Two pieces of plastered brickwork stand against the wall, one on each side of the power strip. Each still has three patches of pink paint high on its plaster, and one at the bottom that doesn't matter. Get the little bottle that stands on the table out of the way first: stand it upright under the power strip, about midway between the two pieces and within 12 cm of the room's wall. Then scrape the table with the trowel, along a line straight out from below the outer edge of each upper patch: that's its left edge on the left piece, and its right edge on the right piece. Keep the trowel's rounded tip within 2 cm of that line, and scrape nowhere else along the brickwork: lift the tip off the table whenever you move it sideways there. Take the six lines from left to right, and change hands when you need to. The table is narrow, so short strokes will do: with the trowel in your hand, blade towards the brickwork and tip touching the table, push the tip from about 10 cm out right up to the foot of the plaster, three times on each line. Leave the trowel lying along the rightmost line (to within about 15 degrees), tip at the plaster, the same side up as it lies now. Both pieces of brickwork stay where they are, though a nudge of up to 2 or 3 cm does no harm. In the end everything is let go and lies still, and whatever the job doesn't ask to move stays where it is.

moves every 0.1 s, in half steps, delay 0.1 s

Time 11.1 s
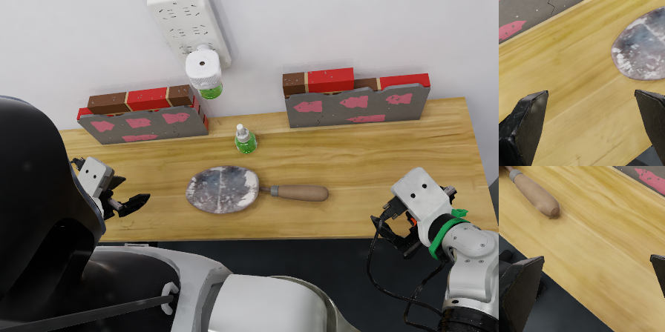C562 R531655308460565565581491559080e526610238 L412658326543567561582499443067e374595273

L494498503
L496498502
hold
hold
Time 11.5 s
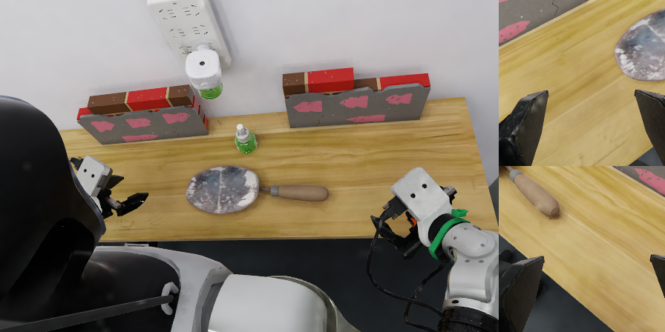C562 R531655308460565565581491559080e526610238 L411657326542567561583500444067e374595273

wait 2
R496502502e500502502
R487506508500496504500e501504508
R470512515501492508500e502508516
R452520521499486512500e501512526
R436524525498482514500e502514534
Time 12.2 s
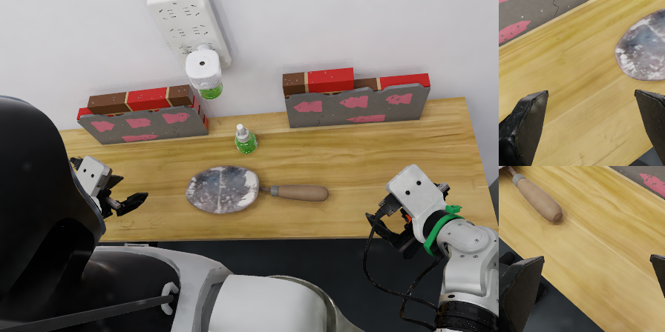C562 R528656310456563564579492561080e526611240 L411657326542567561583500444067e374595273

R425528529498478516500e501516542
R413532528496474519500e499516548
R407530529496470517500e500514554
R402532523494468515500e498512559
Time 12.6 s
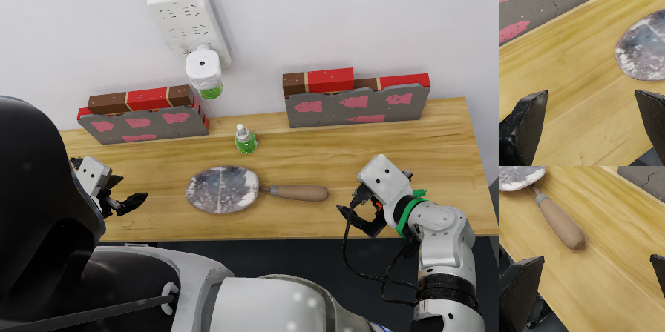C562 R512660318440558556568500573080e526614249 L411657326542567561583500444067e374595273

R403532517491464511500e497508561
R407532510491464507500e495506563
R414530506490462503500e493500563
R424530500492464499500e493496563
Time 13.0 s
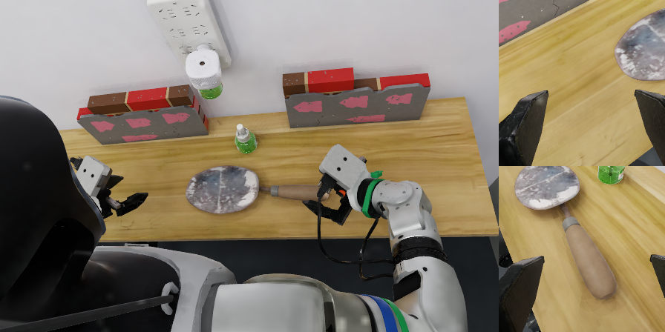C562 R498663322429556542554504584080e526615259 L411657326542567561583500444067e374595273

R436528499493464493500e491492561
R449526498493466489500e490488557
R464524500494470487500e490486555
R476522499496474484500e489484549
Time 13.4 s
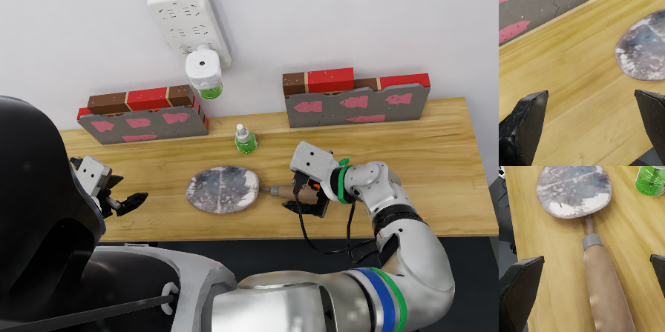C562 R487666324424561525535504594080e524614270 L411657326542567561583500444067e374595273

R486520500498476484500e491484543
R494516501498480484500e492484537
R501510506500484486500e492484533
R500506504499488490500e493488525
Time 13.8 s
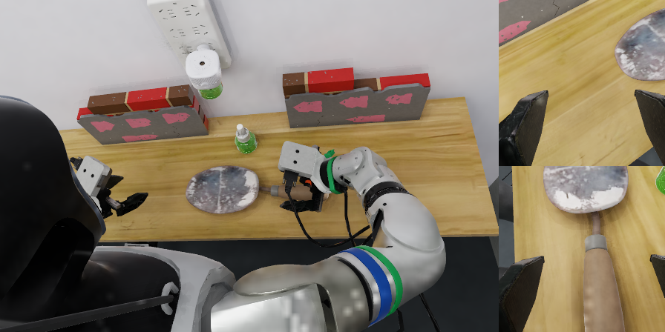C562 R485669324428568515522502598080e523611277 L411657326542567561583500444067e374595273

R503504506499492494500e496492517
R502502504e497496508
R498500504
R496496504
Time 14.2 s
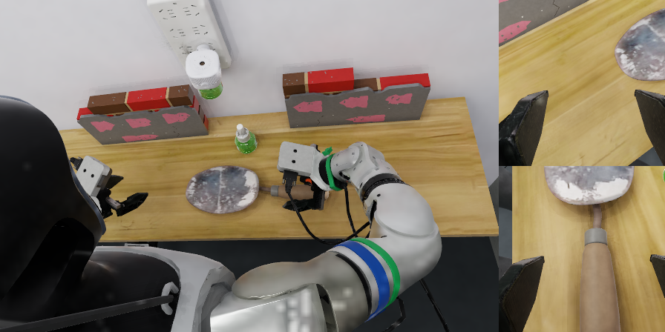C562 R486670325430571511518502598080e522610280 L411657326542567561583500444067e374595273

R496496504
R496496504
R496496504
R498498504
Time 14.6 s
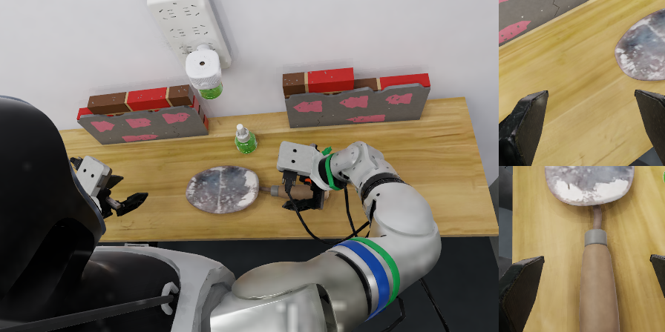C562 R486670325430571511518502598080e522610280 L411657326542567561583500444067e374595273

hold
hold
hold
hold
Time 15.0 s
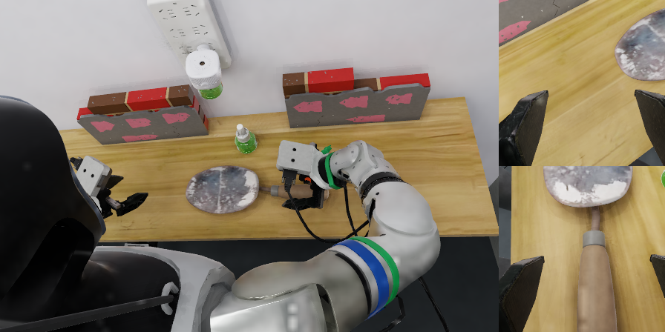C562 R486670325430570511517501598080e522610280 L411657326542567561583500444067e374595273

R498508500502500500476
R498516500502502498476
R498534500502502498486
R502548498
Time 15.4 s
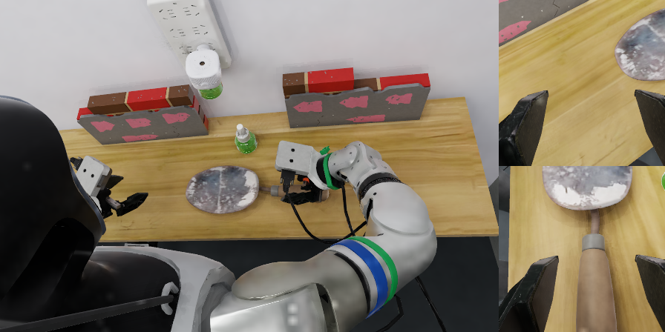C562 R484671326429570512518501598057e520611281 L411657326542567561583500444067e374595273

R504552496
R509548495
R510532497
R512520499
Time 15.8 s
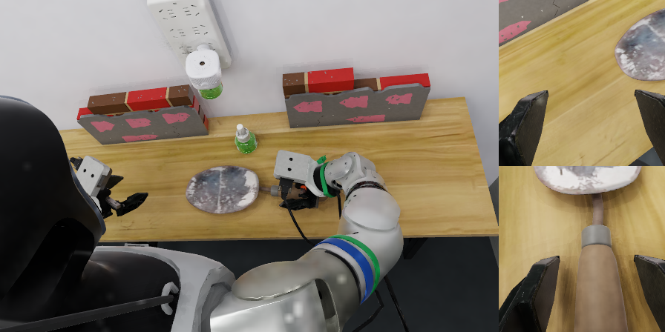C562 R483679326429569513518501598056e513616283 L411657326542567561583500444067e374595273

R514510498
R508506495
R506504495e506500497
R504504496
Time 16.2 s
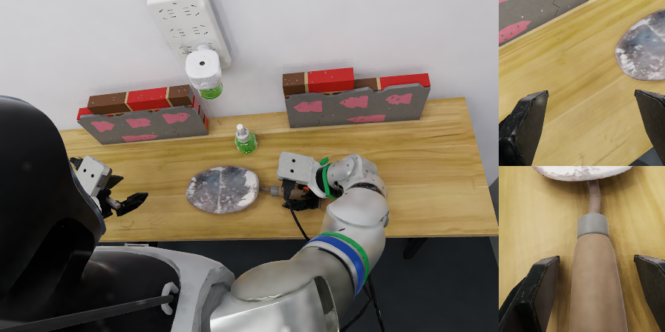C562 R484680326430570514519500598056e509617285 L411657326542567561583500444067e374595273

R503506494
R503506494
R500502496
hold
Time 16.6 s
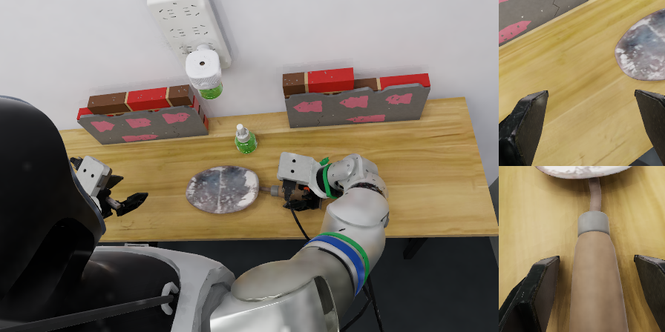C562 R485680326430570513518500598056e509617285 L411657326542567561583500444067e374595273

hold
hold
hold
R502502500500502500460
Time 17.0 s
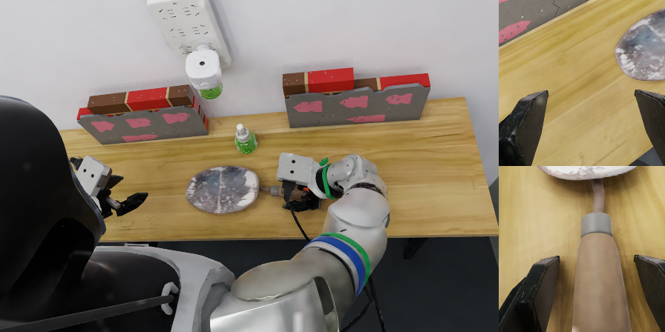C562 R484680325430570512518500598056e509617285 L411657326542567561583500444067e374595273

R502502500500502500460
R502502498498500500460
R502502498498500498469
R500502498498500500469
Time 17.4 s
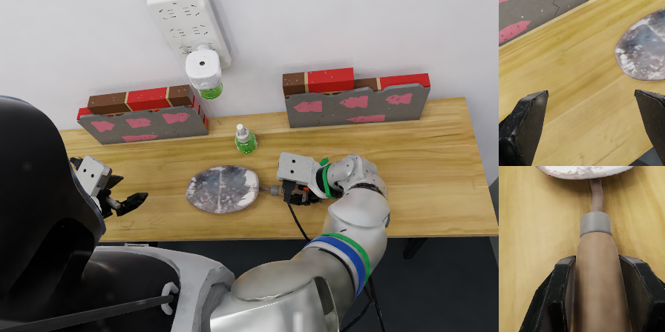C562 R485680326430571513518500598031e510617285 L411657326542567561583500444067e374595273

R502502498498500500469
R500494498500500498490
R498488496e544486481
R489468495498498496490
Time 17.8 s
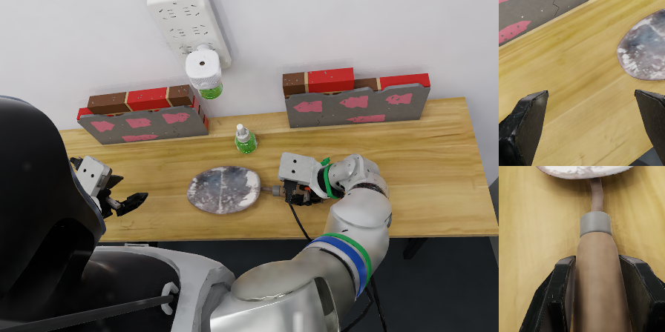C562 R486680325431572513519500598031e511616284 L411657326542567561583500444067e374595273

R486452502500500496490
R484438498502500496490
R475432497502498500490
R476440499
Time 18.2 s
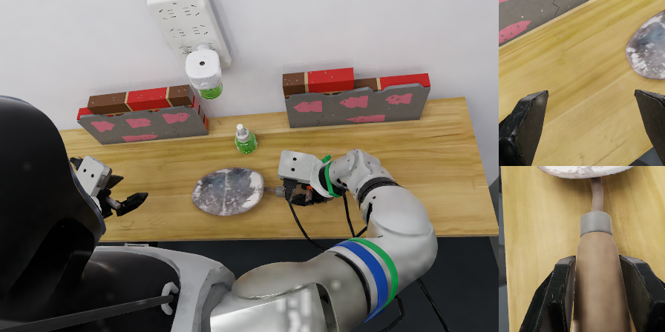C562 R488675323437577511520502598031e522610280 L411657326542567561583500444067e374595273

R478450502505498506490
R477462511509500507490
R482470516509500507490
R484476518509500507490
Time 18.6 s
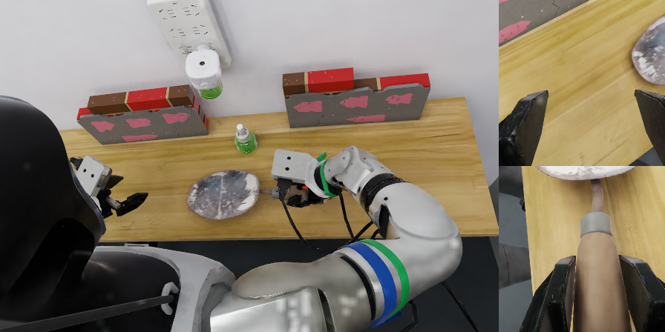C562 R486670320438578509519504598031e526606278 L411657326542567561583500444067e374595273

R488478519507500507490
R488478519509500507490
R488478519509500507490
R488480517509500505490
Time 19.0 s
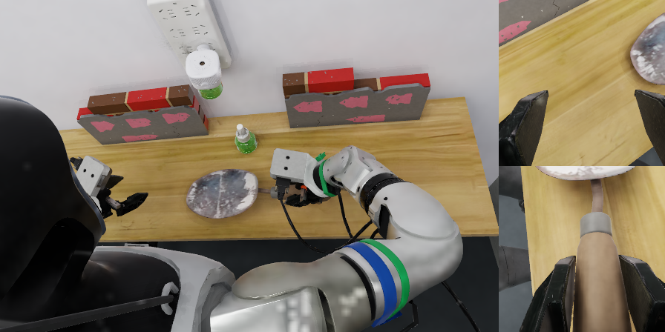C562 R486670321438578510519503598031e526606278 L411657326542567561583500444067e374595273

R491484513505498506490
R497492506
R500498504
hold
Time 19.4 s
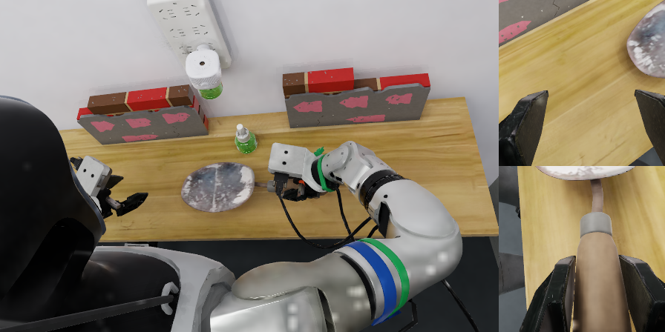C562 R485668323436576512519501598031e526606278 L411657326542567561583500444067e374595273

hold
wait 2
R507500489500508500490
R514498480500514498490
R525498455500530498490
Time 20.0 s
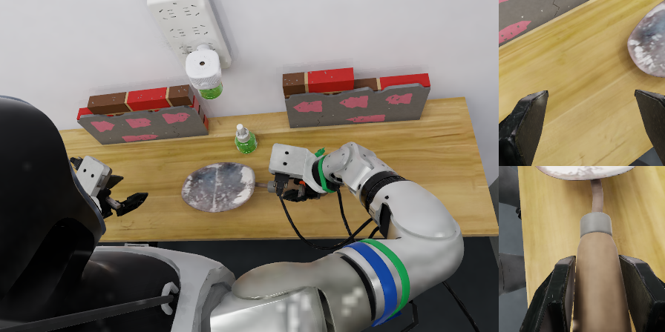C562 R486668322436576513521501598031e527605277 L411657326542567561583500444067e374595273

R531496438500542498490
R532494422500556500490
R521488419500562502490
R514486426502568502490
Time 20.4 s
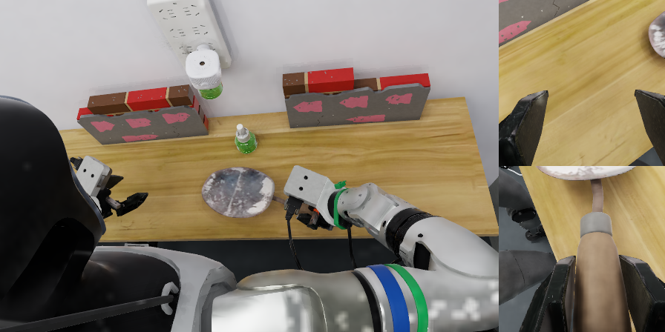C562 R493668310444578529548501588031e533600265 L411657326542567561583500444067e374595273

R511488434502570502490
R509490451502570502490
R508490465502570502490
R508494481502570502490
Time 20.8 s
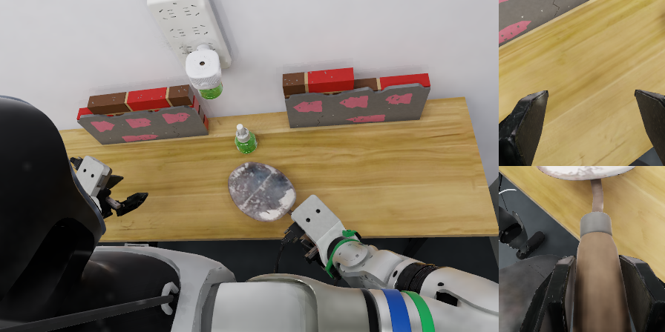C562 R497667299462578551580500560031e536596255 L411657326542567561583500444067e374595273

R505500487500570502490
R500506500500570500490
R497512508498570500490
R490518517496566498490
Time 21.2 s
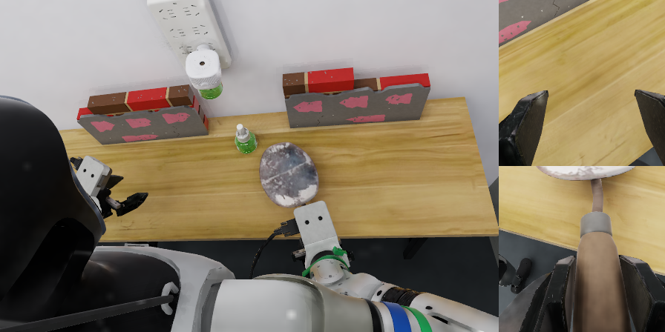C562 R498667299487576564598500519031e533603251 L411657326542567561583500444067e374595273

R488522521494564497490
R477522525494556497490
R472524523491550495490
R462524518489540495490
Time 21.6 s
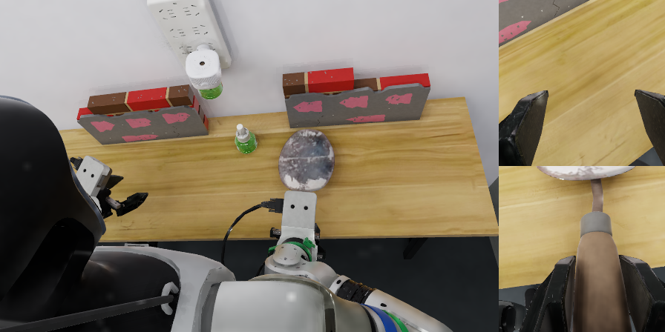C562 R493669305511577563598502480031e522618253 L411657326542567561583500444067e374595273

R453524513489534495490
R457526509490528497490
R461526508492524497490
R470530503492516497490
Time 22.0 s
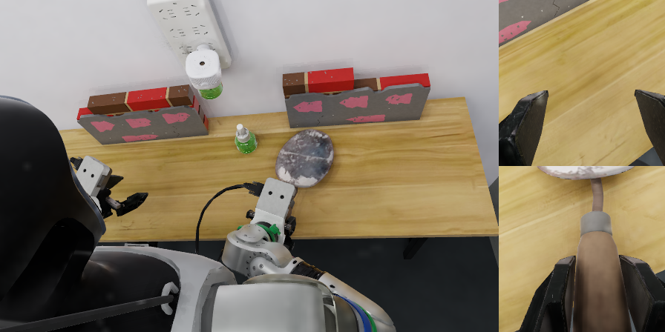C562 R484673310524580555591502458031e509628259 L411657326542567561583500444067e374595273

R474532499492512497490
R479530496492508497490e453512497
R479526496494506497490e455510497
R483520496496502496490
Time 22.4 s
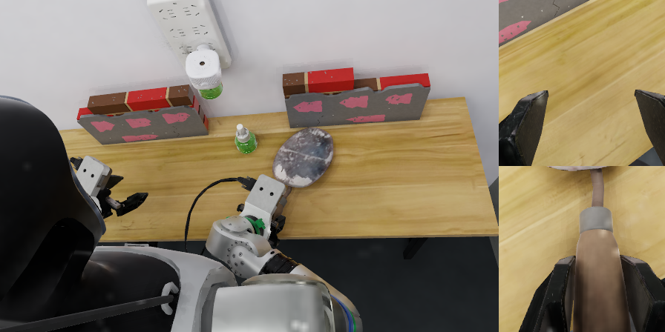C562 R480677312529582549585501448032e500630261 L411657326542567561583500444067e374595273

R489516493495498494490
R491508493
R491504493500494496490
R489500493500494498490
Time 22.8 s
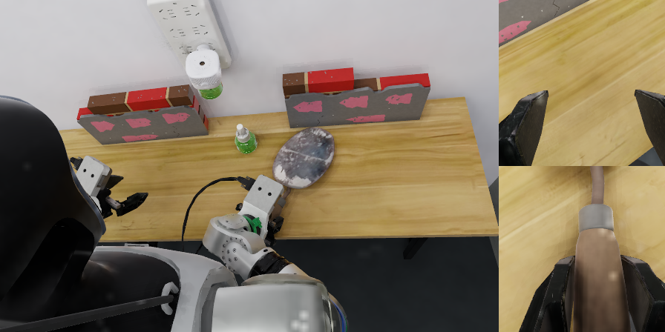C562 R480679312531583546584499445031e497631262 L411657326542567561583500444067e374595273

R489500493500494498490
R489500493500494498490
R489500491500492498490
R489500493500492498490
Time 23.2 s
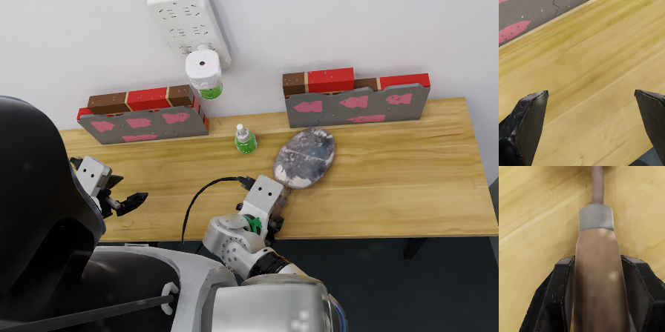C562 R480680312531583546583499445031e497631261 L411657326542567561583500444067e374595273

R491498495
R494498499
R496498500
hold
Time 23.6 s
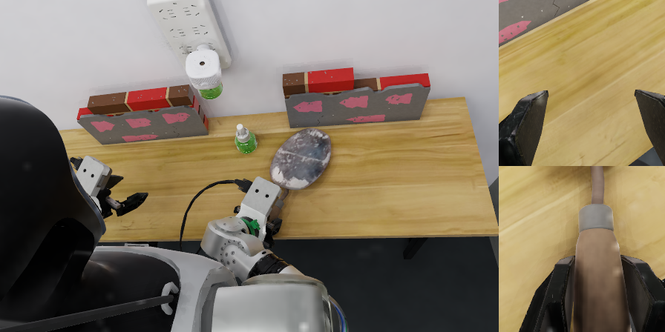C562 R479679311531583547585498447031e496631261 L411657326542567561583500444067e374595273

hold
hold
R500500500500500500525 L500500500500500500488
R500500500500500500525 L500500500500500500488
R500502500500500500521 L500500500500500500493
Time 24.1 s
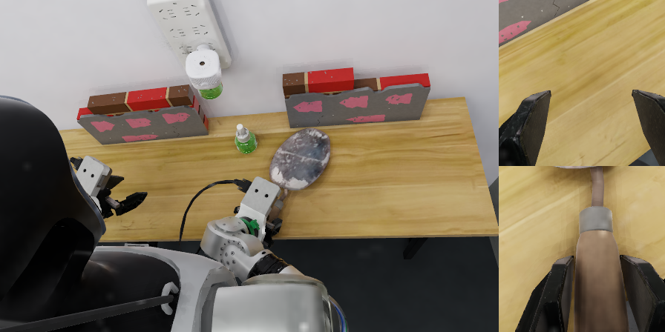C562 R479679311530583547585499448043e496631261 L411657326542567561583500444060e374595273

hold
hold
hold
hold
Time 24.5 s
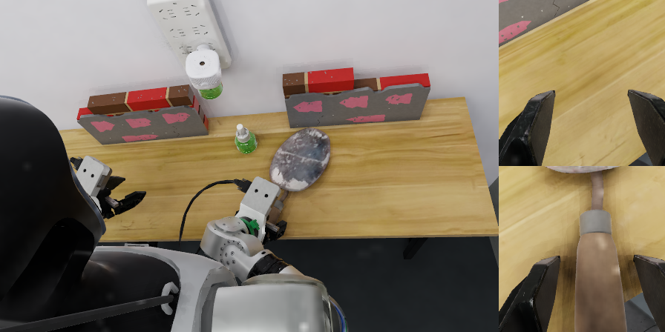C562 R479679311530583547585498448055e496631261 L411657326542567561583500444056e374595273

R500492498 L514502498
R500484498 L526502497
R506466499502496500500 L558504494498500500500
R514456498502492500500 L579508487496498502500
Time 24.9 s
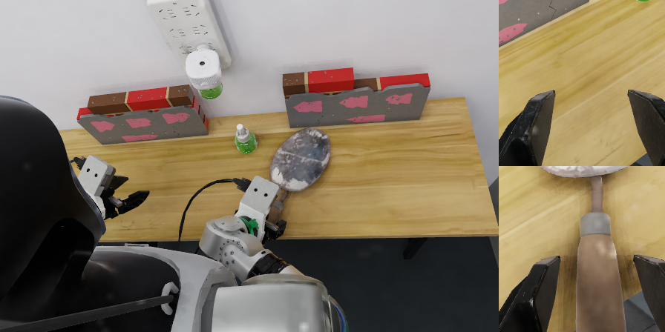C562 R479678311531582548585499448055e498631261 L414657326542567562583500444056e375597274

R536446498504480500500 L611512482
R552442496506470497500e573482472 L624514476494500505500
R578446497512456497500e608458460 L632516475494500505500
R586450498514444500500 L630518471493500507500
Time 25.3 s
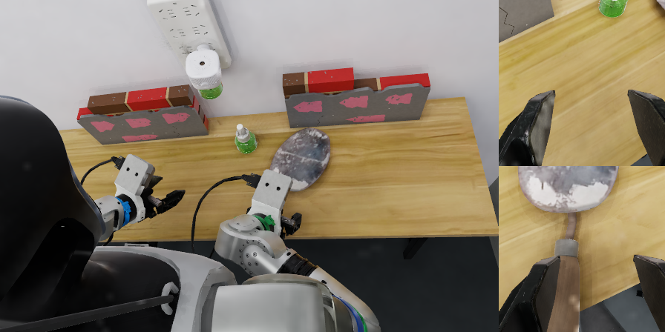C562 R487669311527580554591497459055e509627258 L434658325541567562584499446056e381608278

R599458499516436500500 L625522468495498507500
R586464498515434504500 L617526465495500507500
R587470500517434506500 L606530462497500506500
R587468508519434508500 L604532460
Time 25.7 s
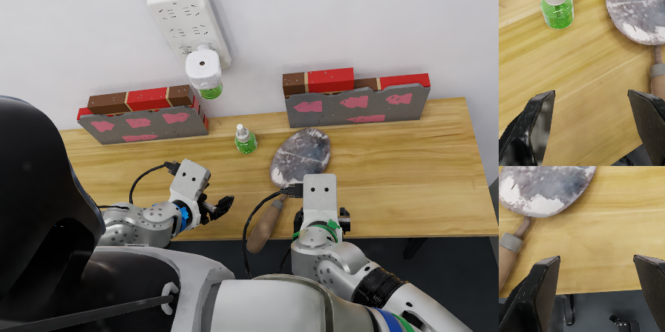C562 R507664308500576565600498501055e530607250 L459662320539570560585498447056e399622283

R584470513519442506500 L591530464
R574470516519450504500 L575528469503502506500
R558476514514464502500 L556518480
R550480513512476499500 L544510483
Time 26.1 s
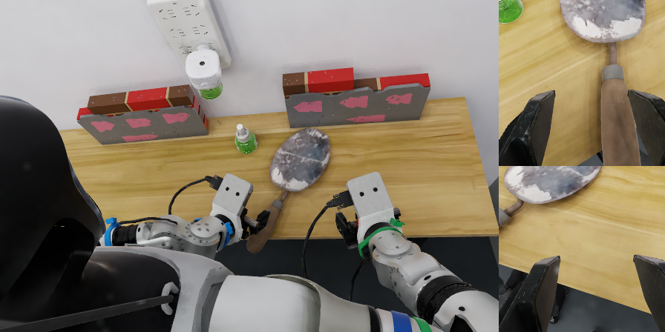C562 R518662308478571567596502529055e535594247 L472667315538571560585499448056e411628283

R531486509508488497500 L523502491
R523490507504496496500 L519494492
R517490508 L513492494
R517492508 L515492494504504498500
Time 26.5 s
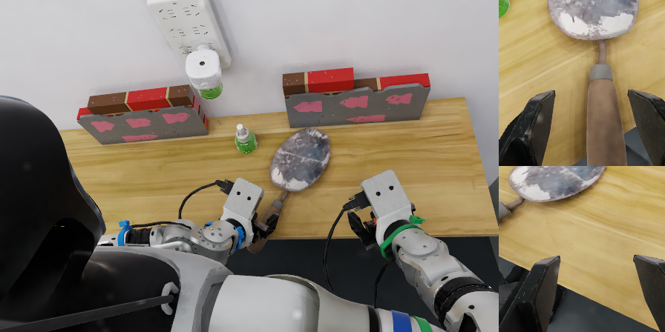C562 R521661309471569567593502537055e536593247 L474669314536571560586501448056e415628282

R517492508 L515492494504504498500
R517492508 L515490494504504496500
R513494507 L509494495
R508498503 L508494497
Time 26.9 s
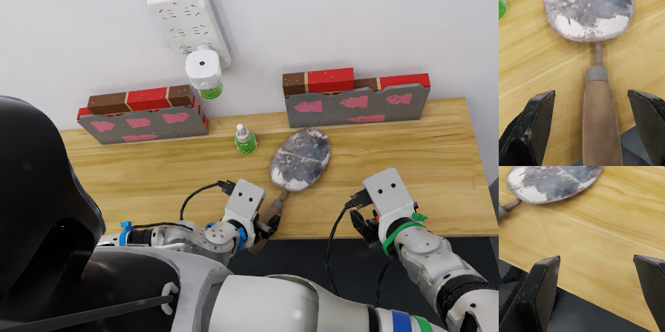C562 R522660309472569567593501538055e536592248 L475668314537570561585501448056e416629282

R504500500 L504496498
hold
hold
hold
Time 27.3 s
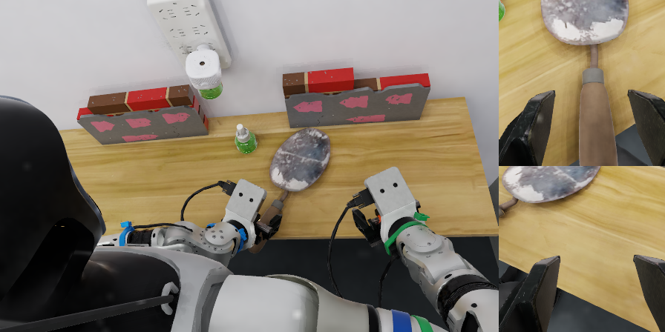C562 R523660309473569567593500537055e536592247 L476668313538569561585500447056e416629282

hold
L500510498
L502518498
L502536498500496502500
L502548498
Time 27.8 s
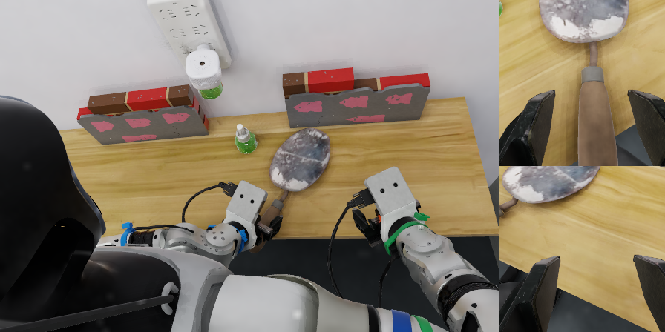C562 R523660309473569567593500537055e536592248 L476669313538569561585500447056e416629281

L502550498
L498546500500496502500
L500532500
L498520500
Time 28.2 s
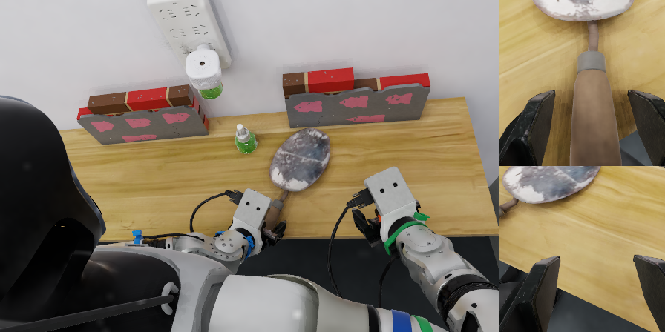C562 R523660309473569567593500537055e536592248 L477677313536570562586501449056e419630279

L498510500
L500506498
L500504496
L498504496
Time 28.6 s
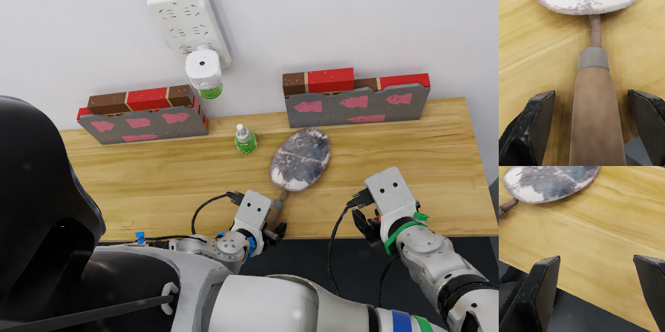C562 R523660309473569567593500537055e536592248 L477678313536569562586501449056e420630279

L498504496
L500504496
L498504496
L498504496
L498504498
L498504498
L498504498
L498504498
L498504498
L498502498498500502460
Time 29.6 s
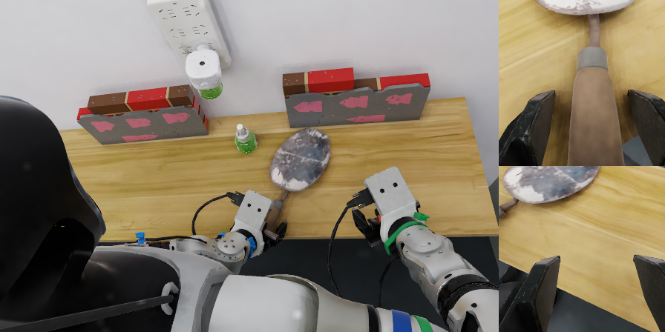C562 R523660309473569567593500537055e536592248 L477678313536569563586501449056e420630279

L498502498500500500460
L496502500500500500460
L496502502500500500469
L496502500500500502469
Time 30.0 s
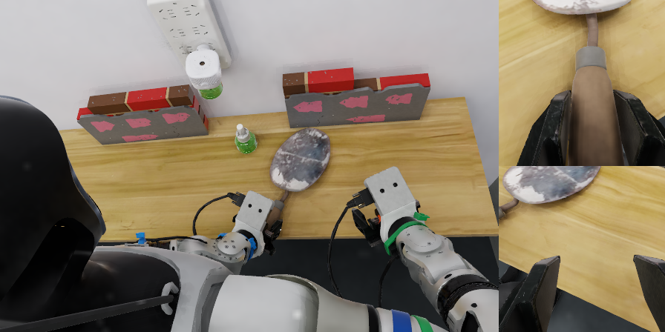C562 R523660309473569567593500537055e536592248 L478678313537569562586500449031e420630279

L494502501500500502469
L496496500
L498488500498498502490
L498470500494498503490
L504452500492498501490
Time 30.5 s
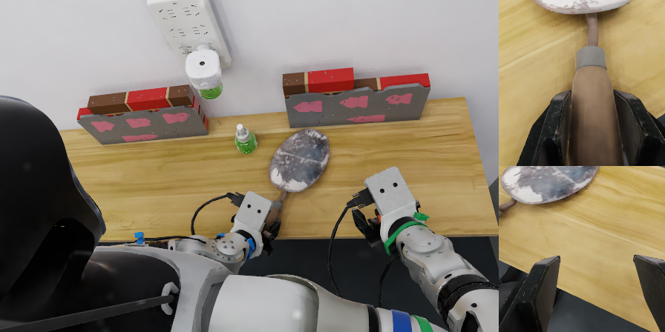C562 R523660309473569567593500537055e536592248 L476678312535571561585502448031e419630279

L510434497492498499490
L517424494496498496490
L518432496497498494490
L518446500499498492490
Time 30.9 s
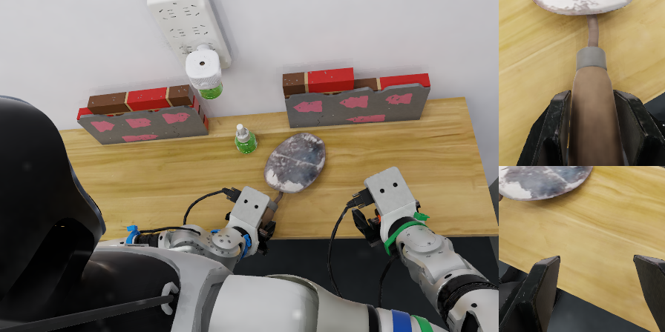C562 R523660309473569567593500537055e536592248 L475671310531576557585504448031e418629280

L517460506503498490490
L515470510503498490490
L515476512505498489490
L515478510503498492490
